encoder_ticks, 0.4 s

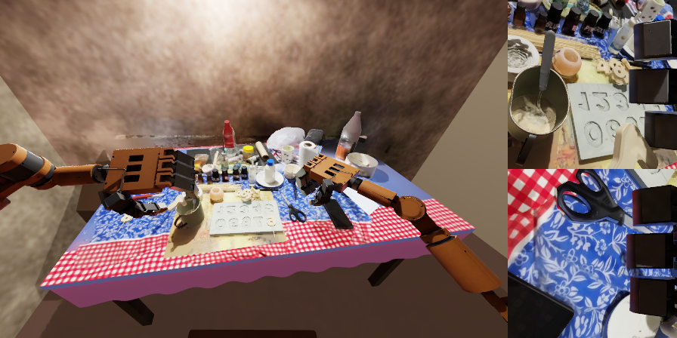R joints 141 -50 -125 -85 90 27 -38, 593 -237 136, -13 -3 -99, -97 20 12, 42, tips -133 -54 130, -144 -102 127, -120 -130 127, -97 -155 115. L joints -139 -25 -55 108 25 53 97, 472 255 243, 37 10 -92, 75 -61 23, 47, tips -131 59 130, -150 121 126, -115 139 127, -91 163 116. Torso joints 470. Base. Camera 82 -1 637, 82 0 -57, 0 -100 1
3650,1477,622,1077,3077,2356,1613,42,-133,-54,130,-144,-102,127,-120,-130,127,-97,-155,115,467,1759,1428,3277,2328,2655,3147,47,-131,59,130,-150,121,126,-115,139,127,-91,163,116,470,0,0,2048

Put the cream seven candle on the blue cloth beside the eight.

3650,1477,622,1077,3077,2356,1613,41,-133,-54,130,-144,-103,127,-120,-130,127,-96,-154,114,579,1768,1355,3233,2318,2594,3187,46,-131,58,131,-150,121,126,-116,139,127,-91,163,116,470,0,0,2048
